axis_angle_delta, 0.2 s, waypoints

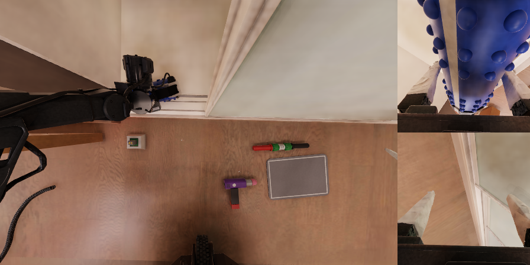R 311 -727 188, 48 -15 -86, 83 -25 51, 100. L 496 185 142, 39 18 -90, -89 -20 -42, 76. Camera 357 7 605, -3 0 -100, -1 -100 0

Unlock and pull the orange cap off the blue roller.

right gripper: 10.1
left position: -0.9 0.1 1.4; rotation: -0.20 0.04 0.98 10.2; gripper: 3.6
